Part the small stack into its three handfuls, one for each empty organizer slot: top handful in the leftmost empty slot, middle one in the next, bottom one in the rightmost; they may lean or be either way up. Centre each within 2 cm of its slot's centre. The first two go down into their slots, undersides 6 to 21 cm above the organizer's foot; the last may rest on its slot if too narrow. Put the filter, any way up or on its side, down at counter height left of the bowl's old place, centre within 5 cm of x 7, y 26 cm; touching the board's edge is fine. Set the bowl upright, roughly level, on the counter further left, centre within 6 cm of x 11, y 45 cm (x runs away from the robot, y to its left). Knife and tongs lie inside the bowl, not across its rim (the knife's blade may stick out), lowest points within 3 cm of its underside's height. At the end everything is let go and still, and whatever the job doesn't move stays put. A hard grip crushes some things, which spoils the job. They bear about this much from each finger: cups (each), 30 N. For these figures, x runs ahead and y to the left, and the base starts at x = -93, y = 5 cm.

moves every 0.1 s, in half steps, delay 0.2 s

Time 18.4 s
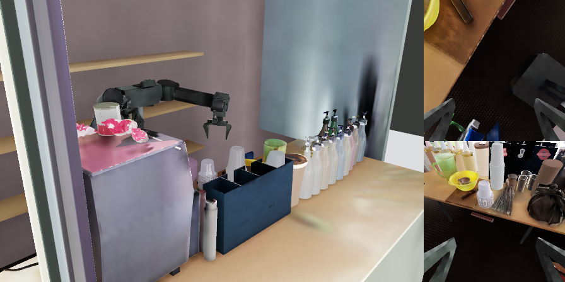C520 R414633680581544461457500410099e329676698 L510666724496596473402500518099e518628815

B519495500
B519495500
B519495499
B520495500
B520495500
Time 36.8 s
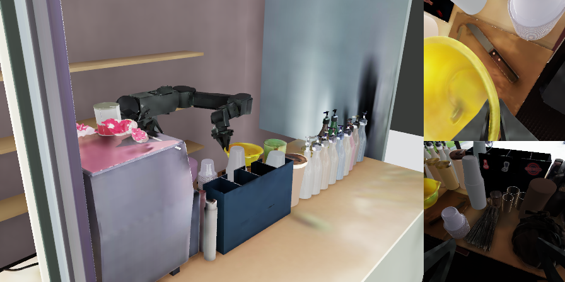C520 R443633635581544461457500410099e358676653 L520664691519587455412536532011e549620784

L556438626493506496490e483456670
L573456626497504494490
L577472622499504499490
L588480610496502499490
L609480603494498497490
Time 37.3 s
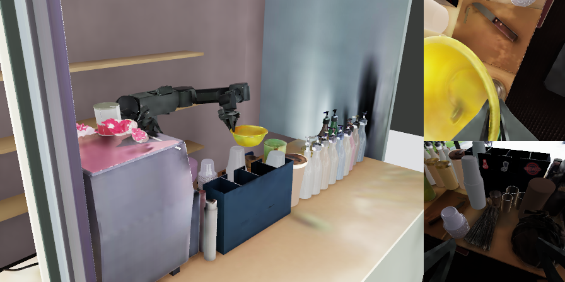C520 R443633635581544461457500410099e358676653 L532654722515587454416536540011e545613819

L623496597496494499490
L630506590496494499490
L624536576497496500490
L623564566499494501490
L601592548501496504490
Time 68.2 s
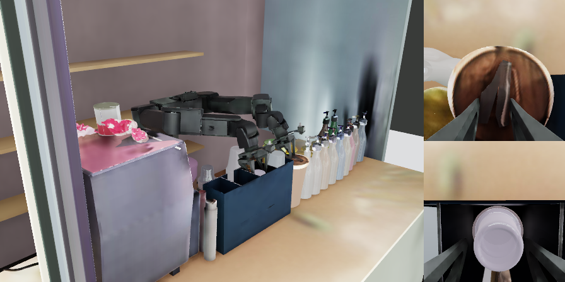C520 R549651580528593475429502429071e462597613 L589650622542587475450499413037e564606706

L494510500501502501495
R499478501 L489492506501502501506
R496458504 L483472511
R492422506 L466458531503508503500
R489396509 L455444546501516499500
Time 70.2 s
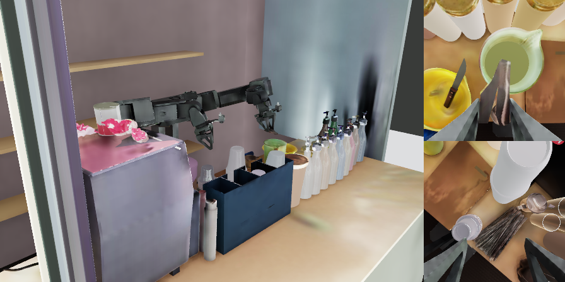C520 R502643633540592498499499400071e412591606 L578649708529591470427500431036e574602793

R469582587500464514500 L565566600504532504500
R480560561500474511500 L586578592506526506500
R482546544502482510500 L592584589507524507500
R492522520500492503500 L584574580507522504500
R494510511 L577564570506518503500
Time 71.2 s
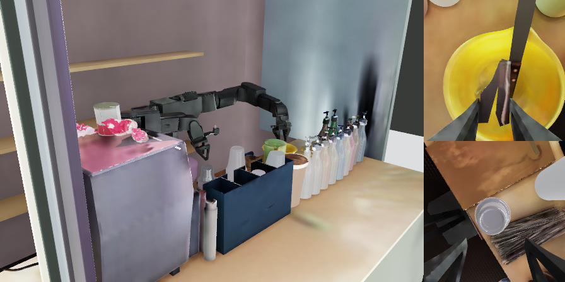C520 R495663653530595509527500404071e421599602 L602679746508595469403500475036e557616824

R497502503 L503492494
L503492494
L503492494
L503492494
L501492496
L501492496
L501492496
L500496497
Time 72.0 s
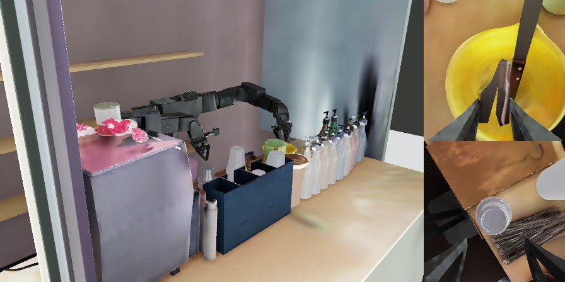C520 R495663653530595509528500404071e422599602 L603680746508595469403500475036e557616824

L500496497
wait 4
R504516501500500500509 L497518500
R507534504500500500509 L496538501
R507552510500498503506 L492564509
R510556513 L487582513507500504500
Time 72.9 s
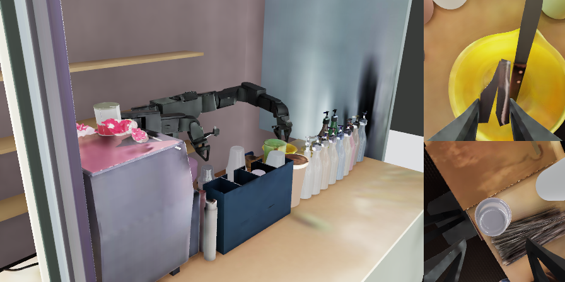C520 R495665653530595509527500404076e423600602 L604680745510594467403501475036e558616823

R511548511 L487574513507500504500
R511542506 L492558509504500504500
R514532500 L499544510
R514530497 L500542514506498503500
R514518494e511520497 L503530514504496501500
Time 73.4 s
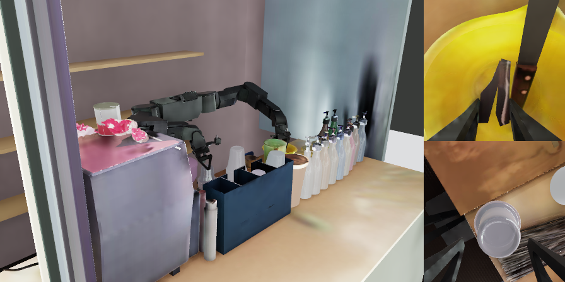C520 R497676656529595510530501404078e430606601 L602693744509594467403501476036e561615820

R510508493e506514497 L502518513
R511498494 L500510511
R514492491 L500510511
R514492491 L500510511
R513494493 L500510511
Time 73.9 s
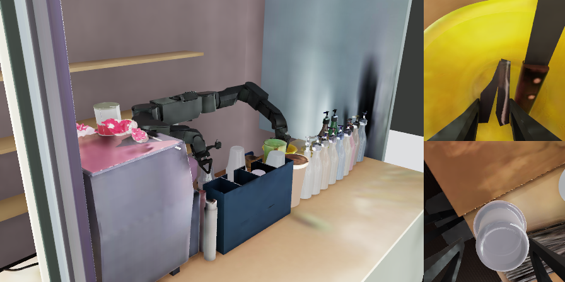C520 R497681657527596510530501405078e432610600 L602696745509594468403501475036e562615819

R508494494 L500506508
R506496497 L501504507
R504496499 L501502504
L501502504
hold
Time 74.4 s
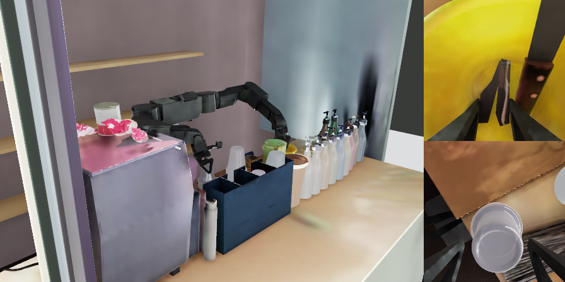C520 R498680656529595509528501404078e432610600 L602698746509595469403501475036e562615819

hold
hold
R500500500500500500495 L500500500501500501514
R500500500500500500495 L500500500500500500508
R500500500500500500491
R500500500500500500491
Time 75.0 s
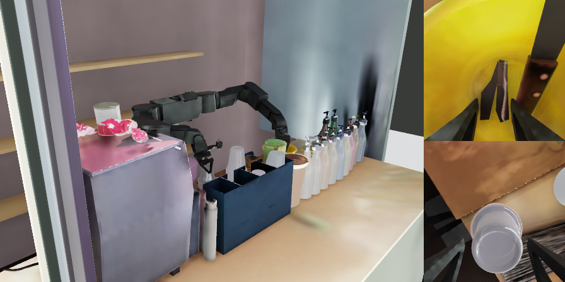C520 R498680656529595509529501404076e433610600 L603698746509595469403501475043e562616819

R500500500500500500491
R500500500500500500491
R500500500500500500491
R500500500500500500491
R500500500500500500495
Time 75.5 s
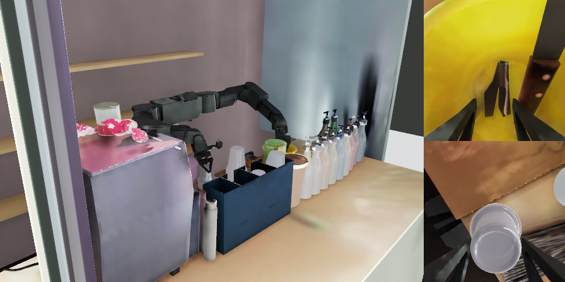C520 R498680656529595509529501404062e433610600 L603698746509595469403501474044e562616819

R500498500500500500495
R500486500500500500495 L496482504
R500474500500500500506 L496464510
R501462499 L496434513
R501458499 L496406507491500497500
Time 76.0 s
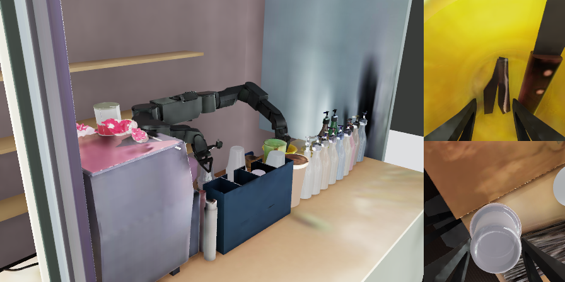C520 R498679656528595509528500404061e432609601 L602698748508596472403501475044e561616820

R497448500 L490390502490502496500
R497438500 L484384502493500496500
R501410490500506494500 L482388496491502494500
R500390480500512494500 L480396492491504494500
R507374448498530484500e429462509 L483422492493502496500
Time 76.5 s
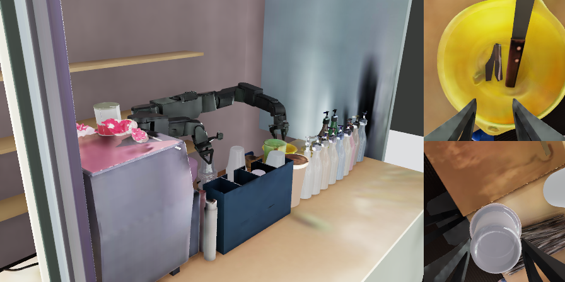C520 R498668656527596509529501404061e429602602 L599678754507596473404500474044e552617828

R512372422500548480500e422468511 L489442489491502494500e487494510
R510376412501554479500 L491468492494502497500e492490506
R512374411498552479500 L493488499
R517386402504556482500 L494492497
R522398389505560483500 L494492494
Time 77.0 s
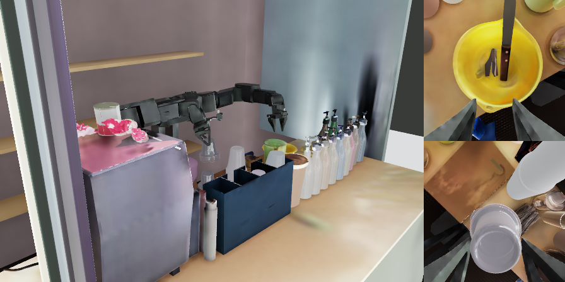C520 R501636640540591495493498400061e416592605 L597665753509595471403501474044e549617832

R530422375510562490500 L496492496
R537438368513564493500 L494492497
R547460361514566497500e540462517 L494494497
R551468365513562498500e557460519 L496496499
R551472362508538500500
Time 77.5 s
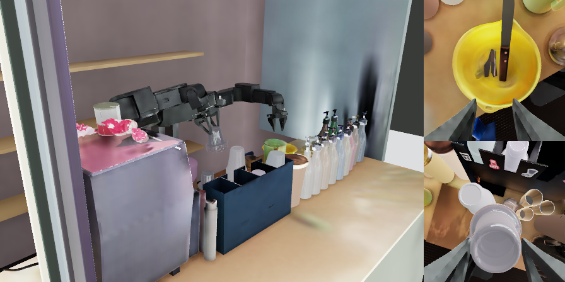C520 R507619614542589481448507415061e415585608 L597665753509595470403501475044e548617832

R554476359504514499500
R548486351504512499500
R548500351506512500500
R542514371503510500500
R534522385503512500500
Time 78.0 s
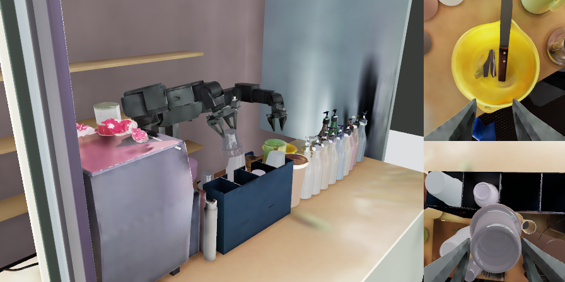C520 R522612583539589477434510426061e428581610 L596664753509595470403501475044e548617832

R517530419503510500500e548508505
R508532443503508500500
R495520473
R497510489
R499506499
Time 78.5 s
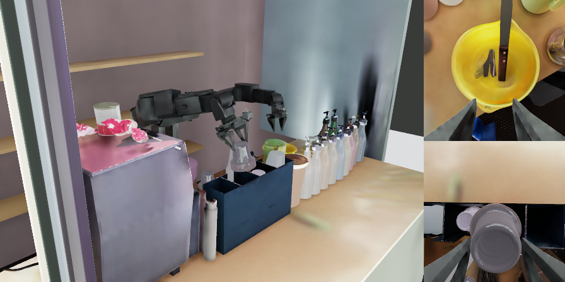C520 R529617564539589476431511428061e441584611 L596664753509595470403501475044e548617832

R500504500
R500504500
R500504500
R500504500
R500504500
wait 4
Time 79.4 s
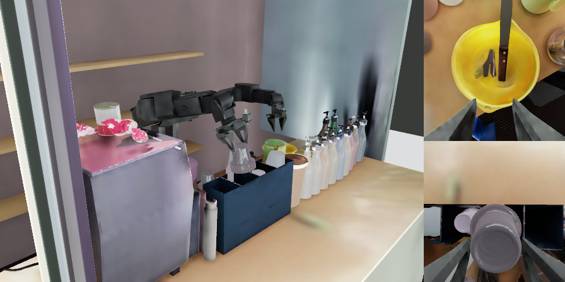C520 R529617563538589476431511429061e441585610 L596664753509595470403501475044e548617832

R496512499
R491526497497500497500
R489534497
R482536499
R479524496
R477516500
R476514502
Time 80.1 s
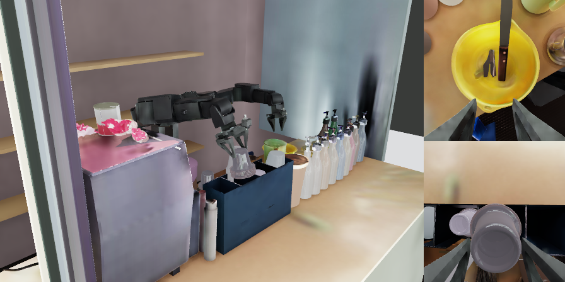C520 R528623562539589475431511428061e439587609 L596664753509595470403501475044e548617832

R476516502
R482512499
R487508499
R493512499
R494522500
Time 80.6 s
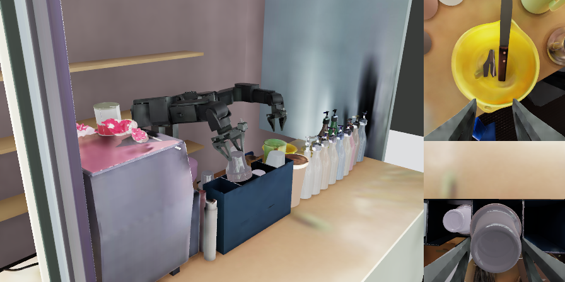C520 R525626563540588475431511428061e436588607 L596664753509595470403501475044e548617832

R499530501497502506500
R500528503494502511500e514492506
R503518506496498510500e513490507
R503504508
R500488506
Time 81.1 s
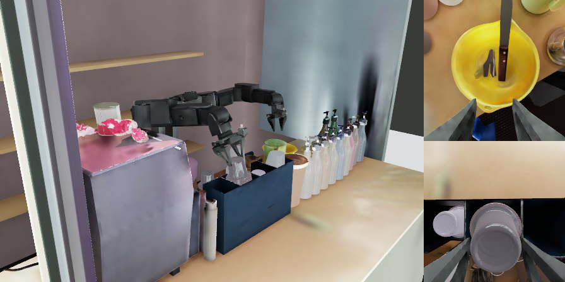C520 R525633562534590473429506429062e437589607 L596664753509595470403501475044e548617832

R500488503
R500486503
R500486503
R500488503
R499494501
hold
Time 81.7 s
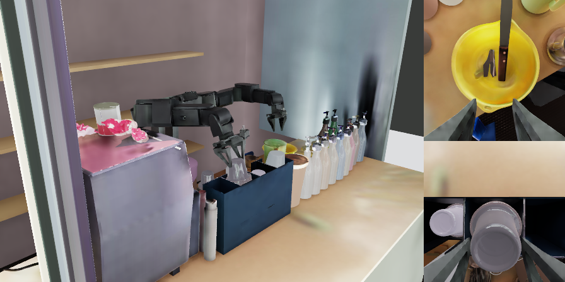C520 R526631562535590473430505429062e438589608 L596664753509595470403501475044e548617832

hold
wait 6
R503514497500502503500
R507528496500502508500
R508540491502502513500
R511552491502502516500
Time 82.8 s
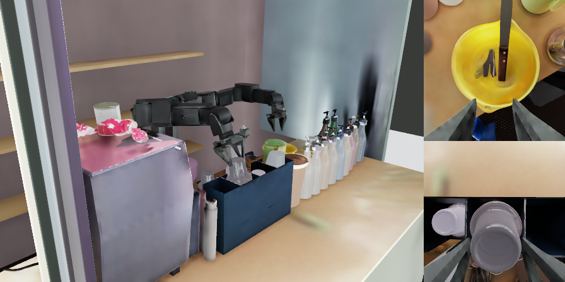C520 R526632563534590473430505429062e439589608 L596664753509595470403501475044e548617832

R508554486502502510500
R505548483
R503544483
R506544486
R504542487
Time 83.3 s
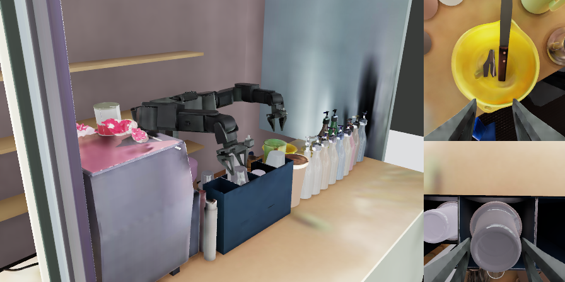C520 R528641562529592475430503428061e444592608 L596664753509595470403501475044e548617832

R504542487499502504500
R504540490501502507500
R504540490503502508500
R503538489504504507500
R500538489504504507500
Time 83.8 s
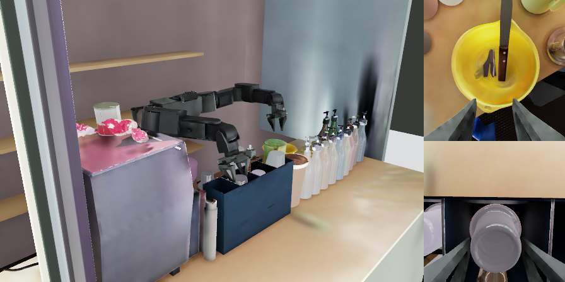C520 R529650561527593477430502428061e447596607 L596664753509595470403501475044e548617832

R500538489504502507500
R501536490503502506500
R500524492
R499514493
R499508493
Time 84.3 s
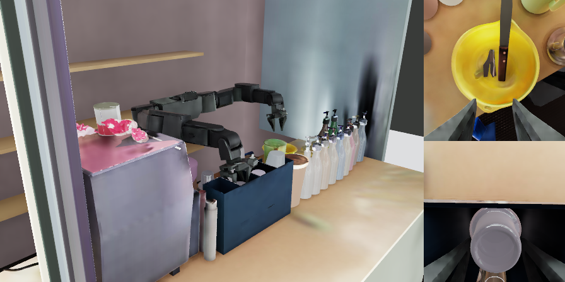C520 R530656560524595479430502429061e450599607 L596664753509595470403501475044e548617832

R499508493
R500508494
R499508493
R499508496
R499508496
R499508496
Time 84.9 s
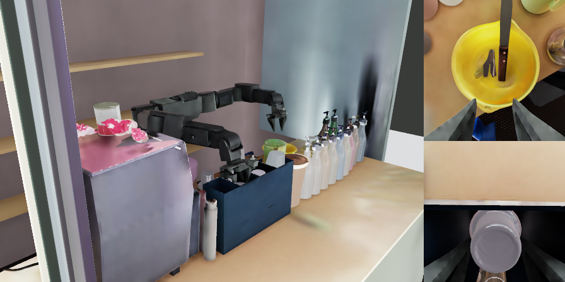C520 R530656560523595479430502429061e451599607 L596664753509595470403501475044e548617832

R497506497
R496506499
R496506499
R496506499
R496504499
R497504500
R499504501
R499504501
R499504501
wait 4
R500502500501500501514
hold
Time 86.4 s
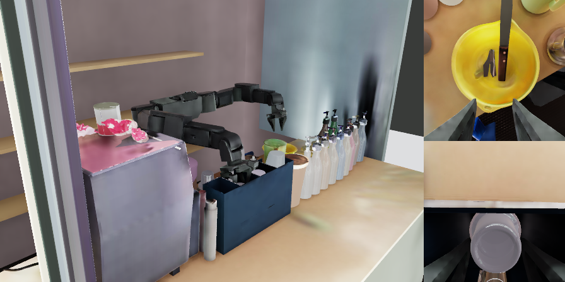C520 R530657560523595479430501429061e451600607 L596664753509595470403501475044e548617832

hold
R497502497
R497502497
R496482499
R496460501
R494420503
R496384504
R496350516494500492500
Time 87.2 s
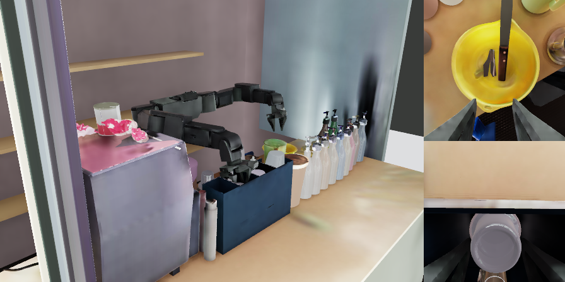C520 R529657561520596481429501429062e450598607 L596664753509595470403501475044e548617832

R492340528491500489495
R470396579496496493491
R446446615500496494494
R436470645501488496500
R442468656499486496500
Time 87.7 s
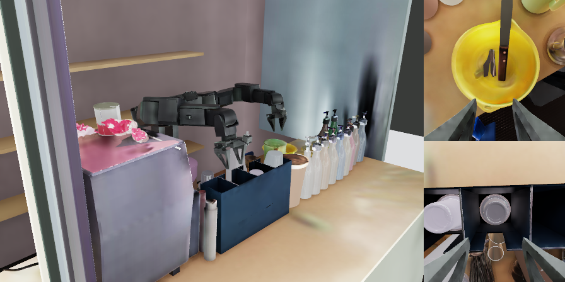C520 R520636571519596479425500433065e440586610 L596664753509595470403501475044e548617832

R456464659494464492500
R462470656491444489500
R462484647494434486500
R468488642493426485500
R470500633493424485500
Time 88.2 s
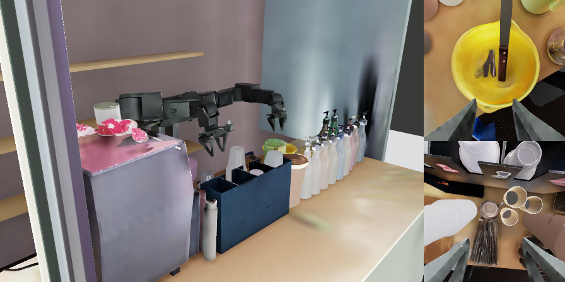C520 R508636601526595483443501418065e421584608 L596664753509595470403501475044e548617832

R470514625493424485500
R464548616496440490500
R460570609497456494500
R460590607497458500500
R457600598497458500500
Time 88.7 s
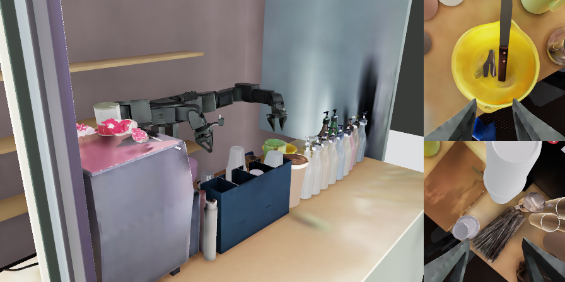C520 R501647633542591501500501400065e410594605 L596664753509595470403501475044e548617832

R458596582499466501500e520556480
R461584574500470503500e524556481
R477552555501478499500
R485528536499484499500
R497504517497490497500
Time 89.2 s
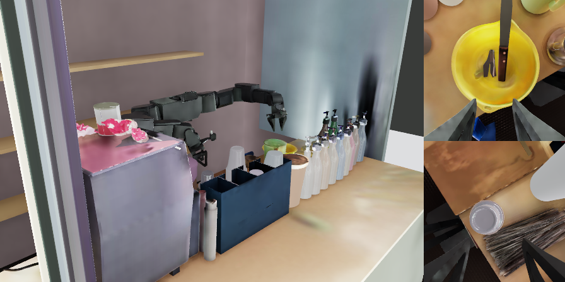C520 R493672651539591513526502403065e414605601 L596664753509595470403501475044e548617832

R502494513499494499500
R504486507497496497500
R506484506496496496500
R506484506497496497500
R506484506497496497500
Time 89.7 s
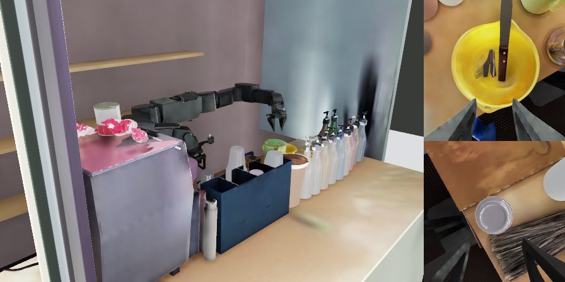C520 R492674652539591513529502404065e415607601 L596664753509595470403501475044e548617832

R506486503497496494500
R503488500
R501492499
R503494497
R501496499
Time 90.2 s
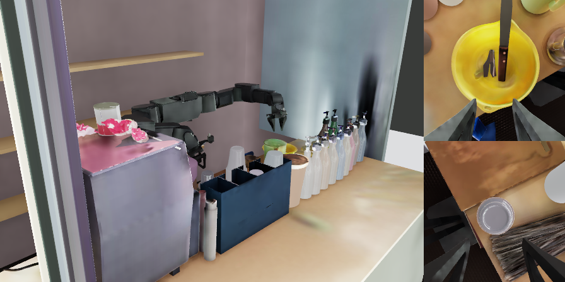C520 R492673653539591514531501405065e416606601 L596664753509595470403501475044e548617832

R501496499
R501496499
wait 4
R507514501500500500515
R513530504500500500515
R516548510501502504509
R513562513503500508500
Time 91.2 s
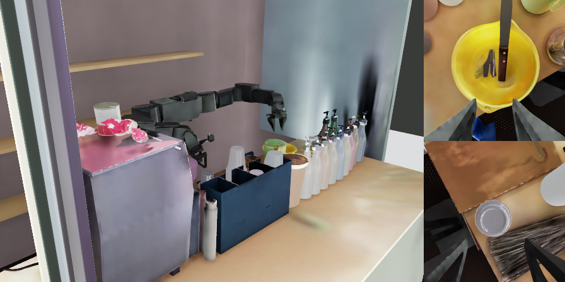C520 R494673653543590512531498405078e417607600 L596664753509595470403501475044e548617832

R516558507503500506500
R514552500503504506500
R513546498501504507500
R513542501
R507530499e516526498
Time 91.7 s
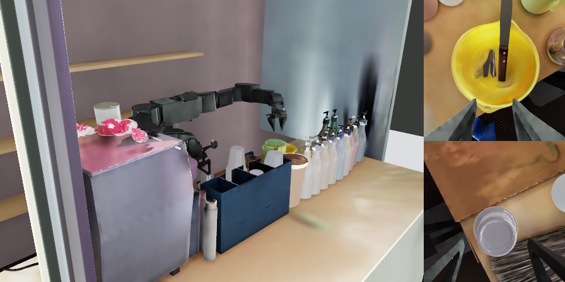C520 R497682656541590513531500405078e425612599 L596664753509595470403501475044e548617832

R500520497e504520499
R501512496
R504506493
R504506493
R501506496
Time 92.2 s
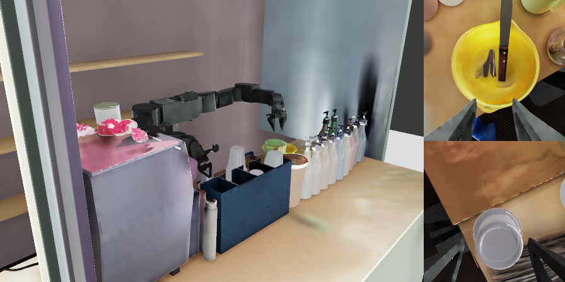C520 R498686656540591513531500405078e428615599 L596664753509595470403501475044e548617832

R500504500
hold
hold
hold
hold
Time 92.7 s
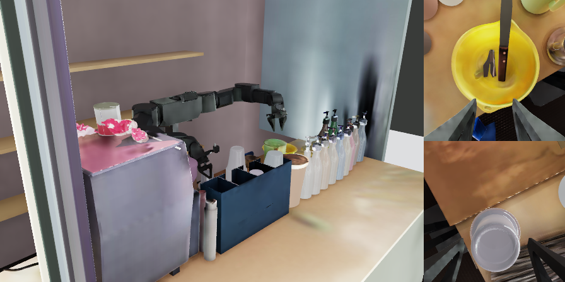C520 R499686656539591513531500405078e428616599 L596664753509595470403501475044e548617832

R500500500500500500495
R500500500500500500495
R500500500500500500491
R500500500500500500491
R500500500500500500491
R500500500500500500491
R500500500500500500491
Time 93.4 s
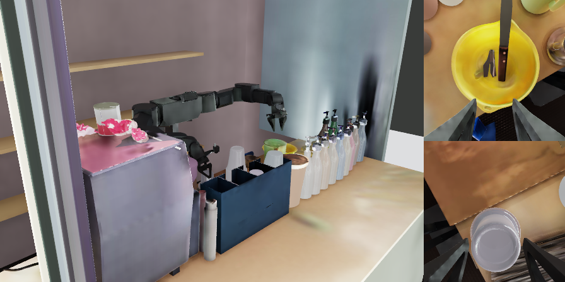C520 R498687656539591513530501405065e428616599 L596664753509595470403501475044e548617832

R500500500500500500491
R500500500500500500495
R500498500500500500495
R500480500500500500495
R501460499499500499506
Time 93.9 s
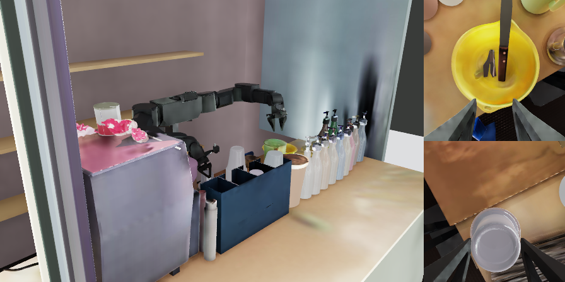C520 R498687656539591513530501405060e428615599 L596664753509595470403501475044e548617832

R504424493
R504400487499504496500
R505378469497518492500
R501370456498530490500e438456509
R504362448497536489500e438460512
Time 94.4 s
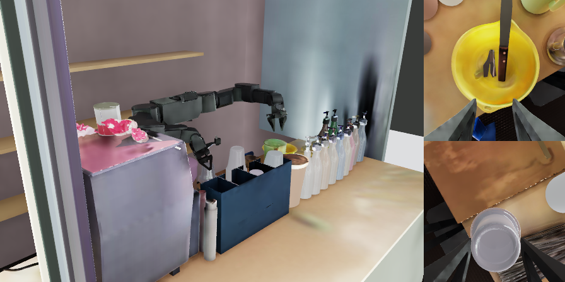C520 R499671653538592511524502403060e424607601 L596664753509595470403501475044e548617832

R504362448498536490500
R508360441497536489500
R512358428496540487500
R512374416498546490500
R515386408500550492500
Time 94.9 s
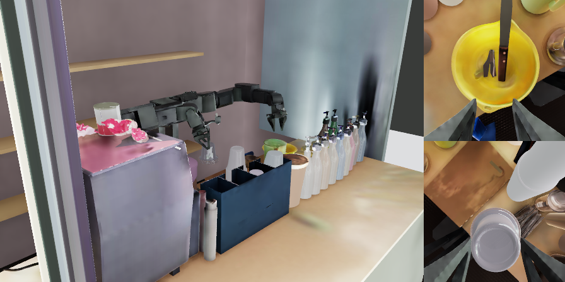C520 R500640640543590497492500400060e414595604 L596664753509595470403501475044e548617832

R515414405501560496500
R516434406499568499500
R520458408499566504500
R521466401500566503500e546430536
R517472391500570503500e547436538
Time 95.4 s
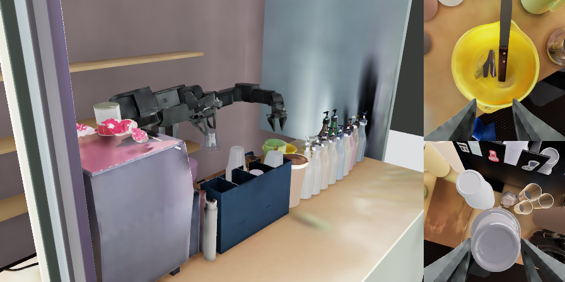C520 R503621617536590475442501419060e415583610 L596664752509595470403501475044e548617832

R510472387500572506500
R514478377499548501500
R511480363499528499500
R498488350501518499500e510498501
R493500345501512499500e514506497
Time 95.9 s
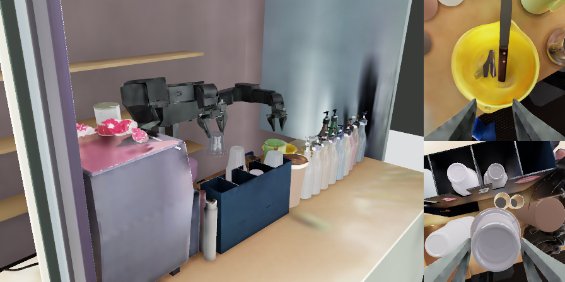C520 R508617594521591463414499450060e426574615 L596664752509595470403501475044e548617832

R486504343500512500500
R489500346499510499500
R493514367500510500500
R499522387501510499500
R503524425500508500500
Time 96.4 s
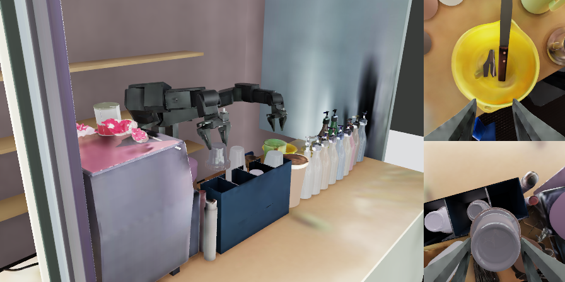C520 R509617559520591463412500452060e432577613 L596664753509595470403501475044e548617832

R501520450499508499500
R501506479
R498500490
R500496497
hold
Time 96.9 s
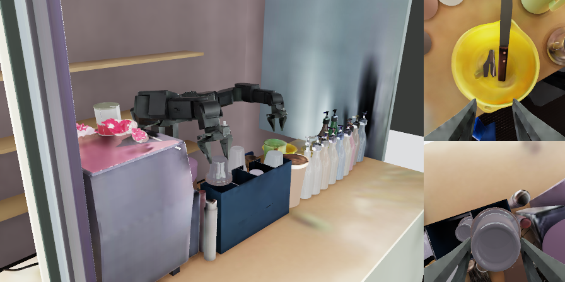C520 R509622545519591463410501456060e440582611 L596664753509595470403501475044e548617832

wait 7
R497508497
R496518496499500499500
R494528497
R494536503
R490528502
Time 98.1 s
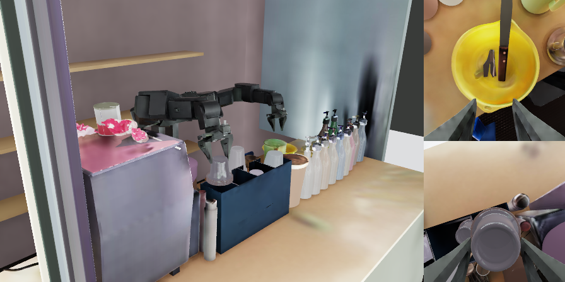C520 R510623545520590461410501456060e440583611 L596664753509595470403501475044e548617832

R489514500
R492506500
R492506500
R494504500
R497504500
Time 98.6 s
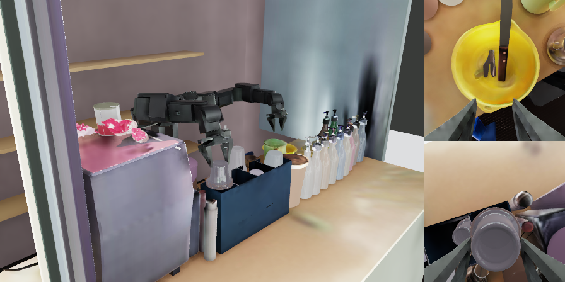C520 R510626545519590462410500456060e439584610 L596664753509595470403501475044e548617832

hold
hold
hold
hold
hold
